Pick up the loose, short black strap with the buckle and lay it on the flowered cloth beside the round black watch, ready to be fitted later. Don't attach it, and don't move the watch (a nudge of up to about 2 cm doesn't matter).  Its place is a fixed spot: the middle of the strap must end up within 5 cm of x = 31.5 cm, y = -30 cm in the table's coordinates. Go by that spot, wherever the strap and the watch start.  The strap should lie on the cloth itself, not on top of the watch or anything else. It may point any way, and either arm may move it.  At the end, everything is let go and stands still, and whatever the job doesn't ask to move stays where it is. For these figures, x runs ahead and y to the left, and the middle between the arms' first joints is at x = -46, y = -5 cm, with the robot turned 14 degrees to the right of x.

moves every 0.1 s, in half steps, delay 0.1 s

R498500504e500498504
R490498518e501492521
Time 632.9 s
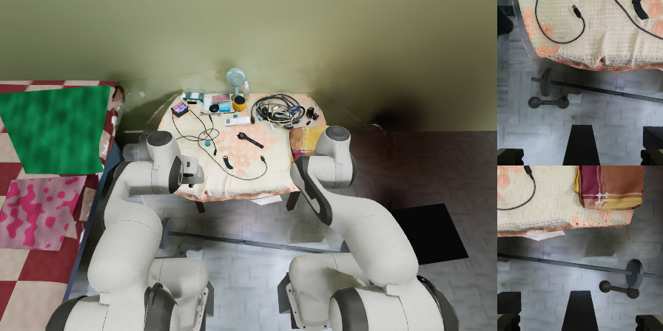C559 R568726372499600499600501504078e572640257 L442728364499600498600501506079e448640251

R480496539500498500500e505482544
R464496566500496500500e505472578
R446500594497494499500e504464614
R428510620497492499500e499458650
R410524641494492499500e491460685
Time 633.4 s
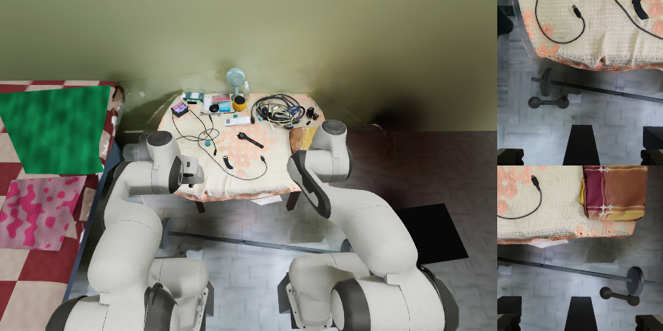C559 R564723379499600502600501506078e572638264 L442728364499600498600501506079e448640251

R391542659494492499500e478470709
R374562669492492498500e464486728
R355582674492490498500e447506739
R340602672492490498500e432528741
R326624665494490499500e417552737
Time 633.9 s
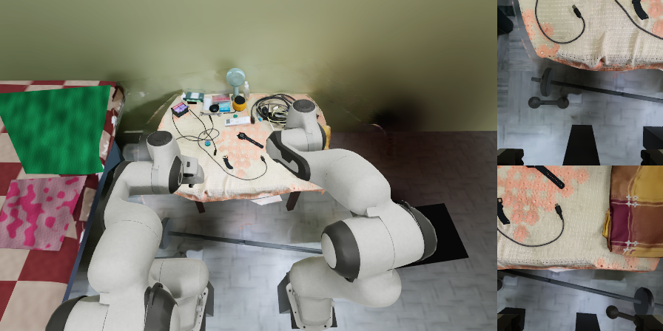C559 R547727401500600502599500513078e570634290 L442728364499600498600501506079e448640251

R371600621494494499500e435550675
R366614610494494499500e425566665
R361624602496494498500e418582653
R342642597499492498500e404602650
R329662586499490498500e393620645
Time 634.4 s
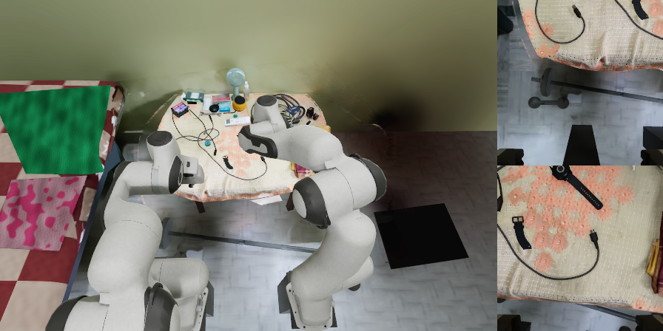C559 R517747423500600500598500520078e557643324 L442728364499600498600501506079e448640251

R330674569499492498500e392632631
R345674555499492498500e396636612
R366660543499494498500e408630590
R390636533e423616569
R417608527502498499500e440596548
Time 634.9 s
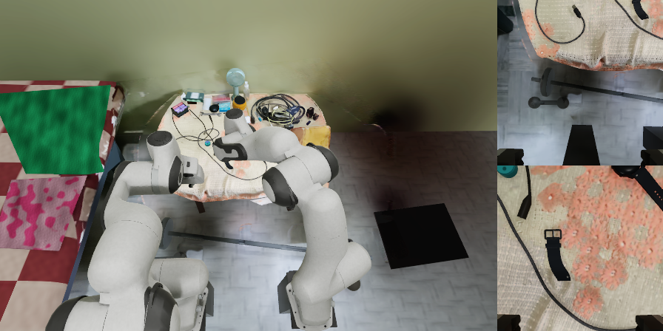C559 R489775430500600499596500527078e540662342 L442728364499600498600501506079e448640251

R443574522e460570533
R468542521e475544521
R486520519
R494510516
R498508511
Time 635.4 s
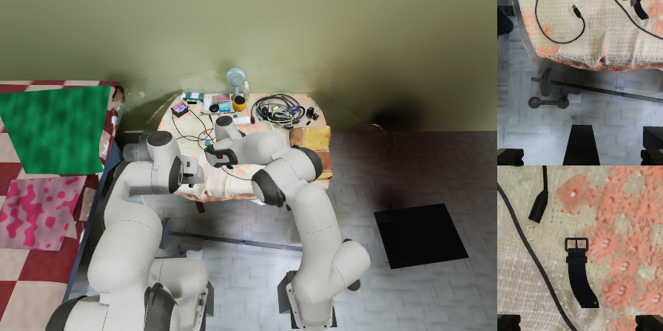C559 R480786432500600499596501528078e534672348 L442728364499600498600501506079e448640251

R498510508
R499512506
R499512506
R498510504
R498506504
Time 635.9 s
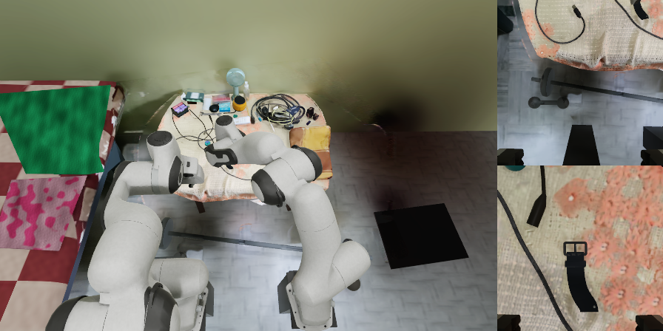C559 R480786433500600500596500527078e534672348 L442728364499600498600501506079e448640251

hold
hold
hold
hold
hold
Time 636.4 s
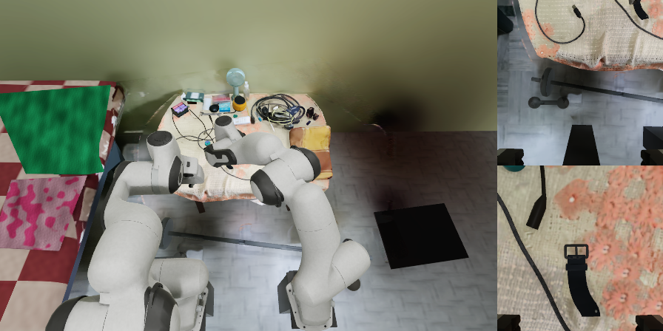C559 R480787433500600500596500527078e533674348 L442728364499600498600501506079e448640251

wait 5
R498506508498498501495
R493512519498498501495
R487528535498498501494
R484544546498496501494
R485560543498496501494
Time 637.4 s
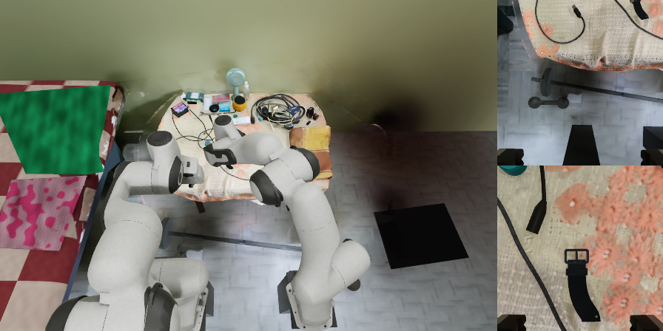C559 R479788435500600500596500527068e533675349 L442728364499600498600501506079e448640251

R489570538498494501494
R491566527498494501494
R494556520498494501494
R495542518499496503494
R495530515499496503494
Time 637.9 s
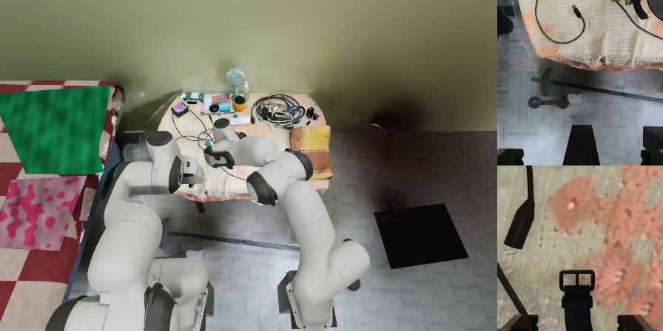C559 R477798439501600500596499527054e530684353 L442728364499600498600501506079e448640251

R497522514499496503494
R497516514
R499512513500496504494
R499508510
R499506510500496504494
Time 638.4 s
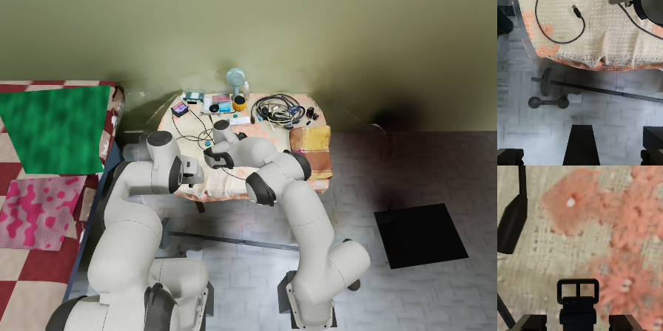C559 R477802439501600499596499527042e530688354 L442728364499600498600501506079e448640251

R499504510500496504494
R499504510500496504494
R498504508500496504494
R497506507499498503495
R496504500499500503494
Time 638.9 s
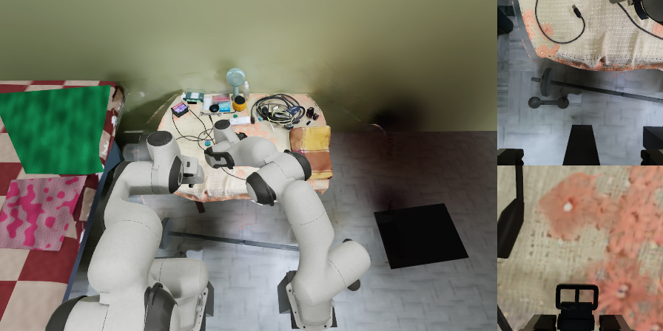C559 R478802440501600500596499529029e530688355 L442728364499600498600501506079e448640251

R494504499499500503494
R496502498501500502495
R496502498501500502494
R496502498500500500495
R498502497500500500495
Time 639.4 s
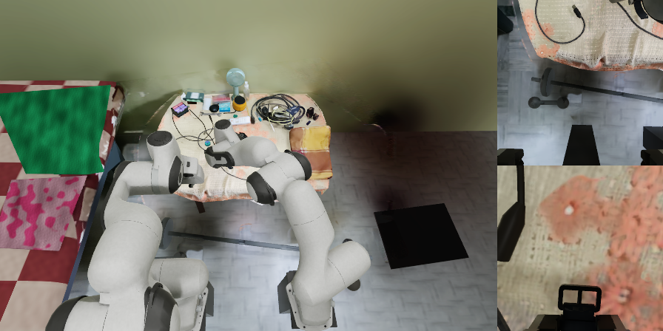C559 R477802441500600500596500529024e530689355 L442728364499600498600501506079e448640251

R499488498500500500507
R499476498
R502450503
R507426507
R520410516
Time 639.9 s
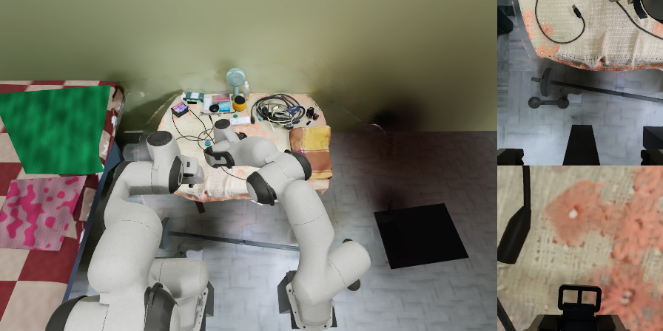C559 R476801441500600500596500530024e530689355 L442728364499600498600501506079e448640251

R530404521
R530424514495502496500
R525448503493502497500
R519470493493500497500
R511484488493500497500
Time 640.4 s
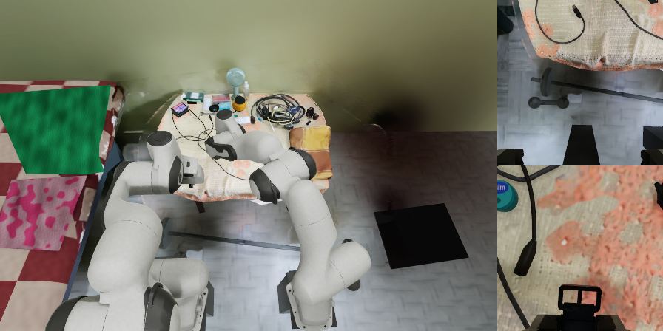C559 R478790446499600502596501529024e533684354 L442728364499600498600501506079e448640251

R509486485493500497500
R510486486493500497500
R508484490
R507484493
R504488495
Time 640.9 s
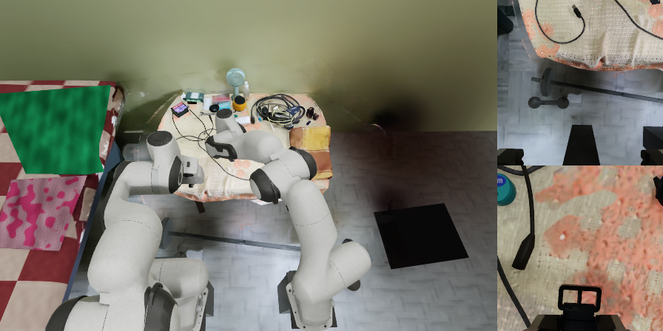C559 R479789445500600500596500530024e533683354 L442728364499600498600501506079e448640251

R505494497
R505500497
R505504497
R503504498
hold
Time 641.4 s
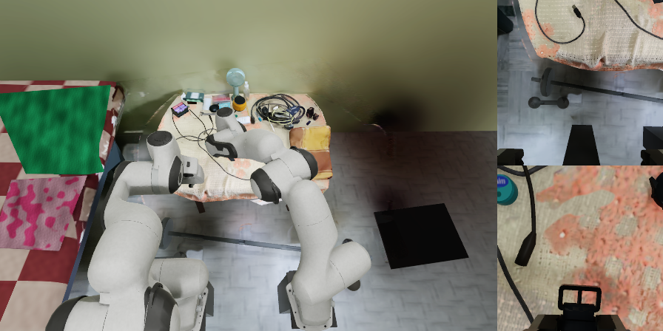C559 R480788445500600499596501529024e533682354 L442728364499600498600501506079e448640251

hold
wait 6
R513496520506502501500
R526490540509502503500
R543486560512504504500
R552486573515504505500
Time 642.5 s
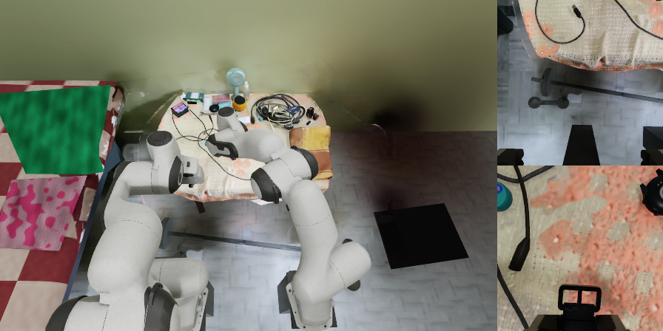C559 R481787446500600501596500529024e534682354 L442728364499600498600501506079e448640251

R552486573513504506500
R550490577513504506500
R546494582514504507500
R545498588516504506500
R528506570512504504500
